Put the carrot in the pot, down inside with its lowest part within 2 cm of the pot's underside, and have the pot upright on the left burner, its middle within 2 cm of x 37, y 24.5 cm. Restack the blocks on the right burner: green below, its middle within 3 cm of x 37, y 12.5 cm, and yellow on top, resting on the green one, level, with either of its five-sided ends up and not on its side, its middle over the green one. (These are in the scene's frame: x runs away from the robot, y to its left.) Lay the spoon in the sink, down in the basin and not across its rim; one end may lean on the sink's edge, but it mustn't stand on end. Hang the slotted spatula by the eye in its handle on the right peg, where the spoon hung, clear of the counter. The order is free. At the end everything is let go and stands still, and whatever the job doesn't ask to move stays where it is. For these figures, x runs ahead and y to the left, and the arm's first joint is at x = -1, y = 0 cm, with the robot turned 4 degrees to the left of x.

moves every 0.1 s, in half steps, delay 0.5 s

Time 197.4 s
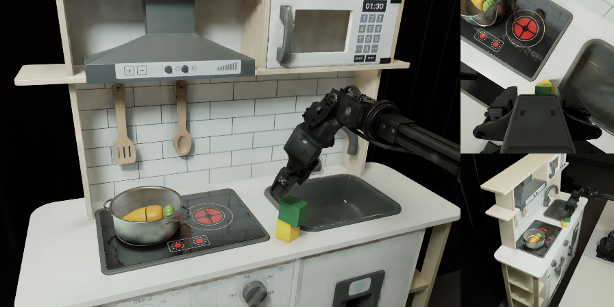C523 R523568389467591526438500422051

R509500492
R503502492
R501502489
R499500490
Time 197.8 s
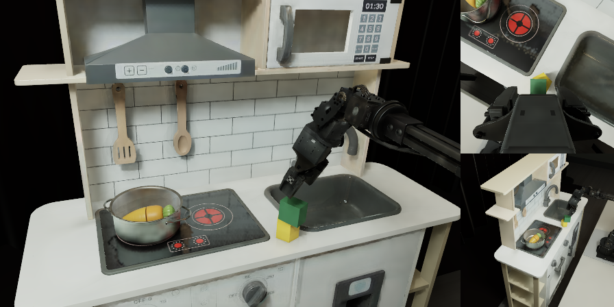C523 R526568389468591527434499424051

R500500492
R500500492
R500498494
R499500496
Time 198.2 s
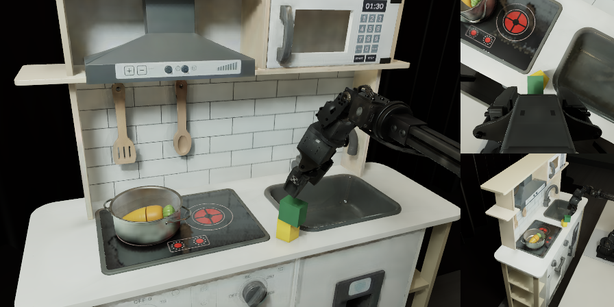C523 R527568389468591527433499425051

hold
hold
hold
hold
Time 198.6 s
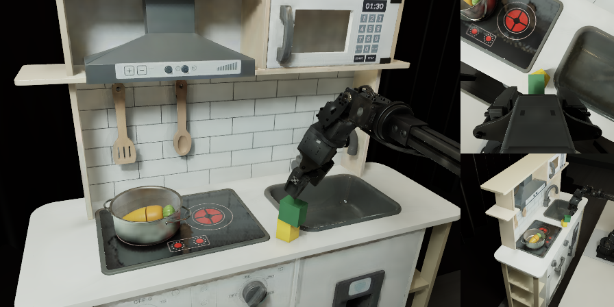C523 R527568388469591526434499425051

R488526505500498500500
R480554510500494503500
R480564513
R484560512
R487540509
R490516507
R490504504
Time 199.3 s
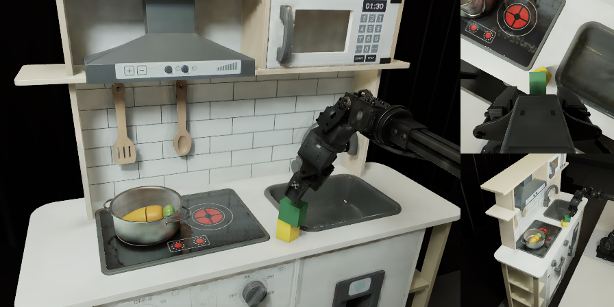C523 R527572388469591527433498426051

R493502504
R493502504
R493502504501498501460
R493502504501498501460
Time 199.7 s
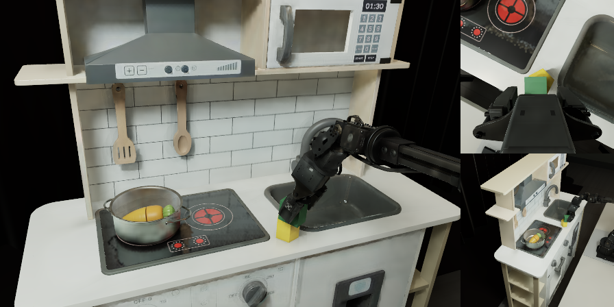C523 R526580390468591526433498426051

R494502503500498500464
R497502503501500499476
R499500501500500500476
R499502501500500500475
R503478500
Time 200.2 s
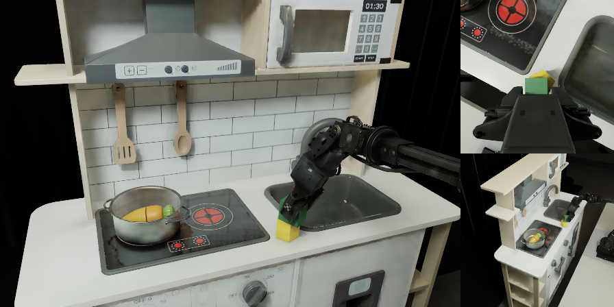C523 R526580390468591526433497426026

R506454500503502497490
R506448500
R504450499
R503470497
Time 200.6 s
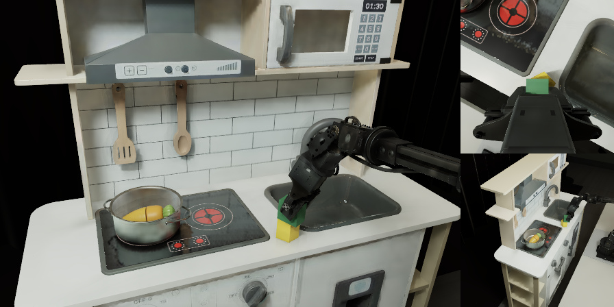C523 R525580390468591526434498425026

R504488496
R506496495
R506494497
R504496496
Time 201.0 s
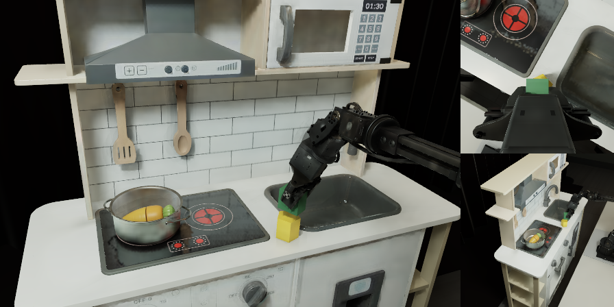C523 R525573390468591526435498424026

R504496496
R504496499
R503496497
R501496499
hold
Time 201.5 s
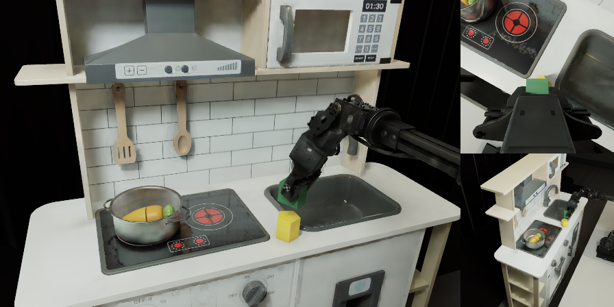C523 R525572390468591526435499424026

hold
hold
R478508509500496500490
R459514518500494500490
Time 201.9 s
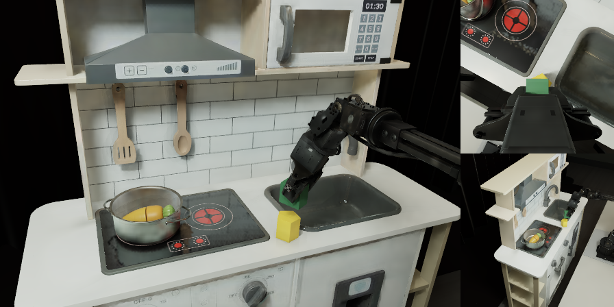C523 R525572390469591526434499425026

R442520523500490500490
R433530531500488500490
R435532529499488501490
R433532528499490501490
R432532529499490501490
R431534531499490501490
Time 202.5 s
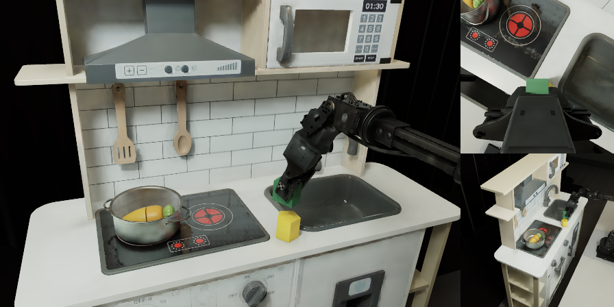C523 R520572392468591525437499423026

R436536528500490500490
R445536526500492500490
R455532522500494500490
R462528518
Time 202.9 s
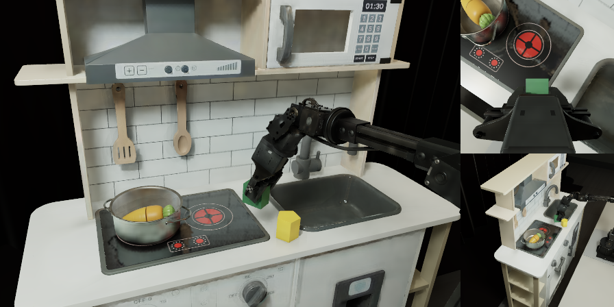C523 R509576397466591523442499419026

R472522514500496500490
R481522512
R485522511
R487522509
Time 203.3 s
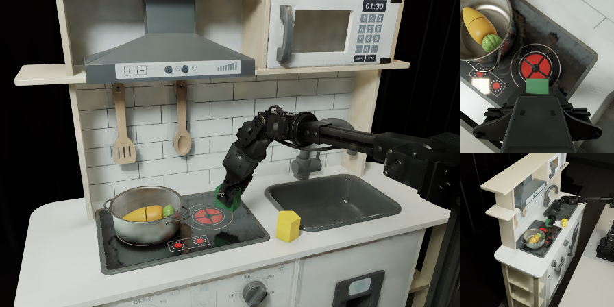C523 R497582402464591521447498415026

R488520511
R488518511
R487518509
R487516509
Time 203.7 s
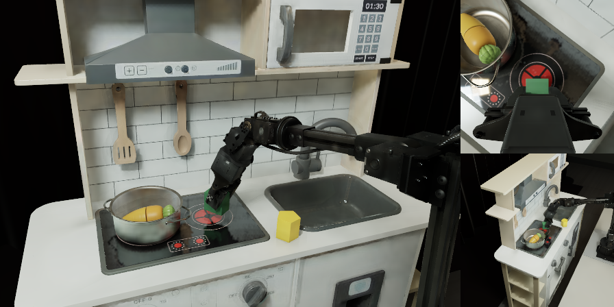C523 R493585404464591520448498415026

R491512505
R493508504
R496506504500498503526
R494506503500498503526
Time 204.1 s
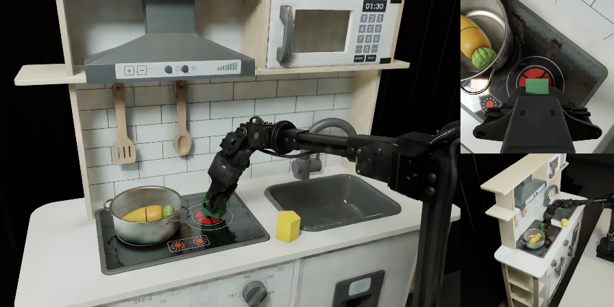C523 R492588405464591520448498415026

R494506503500500500521
R494506503
R497506503
R499502501
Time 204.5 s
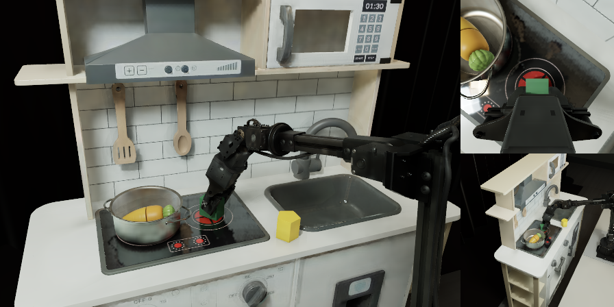C523 R492589406464591520448498415030

hold
hold
hold
hold
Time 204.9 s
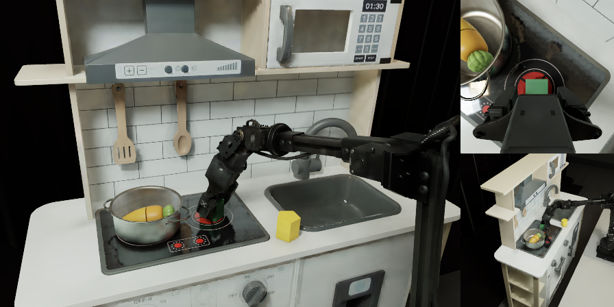C523 R491589406464591520448498415051

hold
R516476497500502500500
R533452497501504499500
R549438485500510497500
R558426472501516499500
R569452472501528499500
R571480474500536500500
R571496474499538499500
R569492475501538499500
